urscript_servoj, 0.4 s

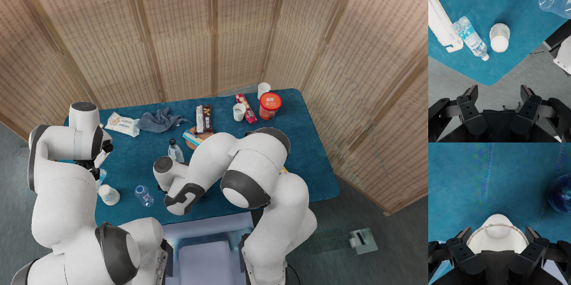R joints 30 14 24 -146 -15 158 42, 249 124 44, 0 -1 -100, -34 -94 1, 84. L joints 17 -33 2 -153 25 107 9, 264 436 278, -30 31 -90, -71 -70 -1, 70. Camera -142 -26 1190, 50 -3 -87, -5 -100 1
servoj([0.5155, 0.2446, 0.4223, -2.5483, -0.2654, 2.7505, 0.7389]) # right
rq_move(2) # right
servoj([0.3011, -0.5748, 0.0395, -2.6674, 0.4353, 1.8651, 0.1589]) # left
rq_move(46) # left

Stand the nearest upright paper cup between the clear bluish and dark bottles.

servoj([0.5105, 0.2422, 0.4264, -2.5512, -0.2593, 2.7608, 0.7325]) # right
rq_move(1) # right
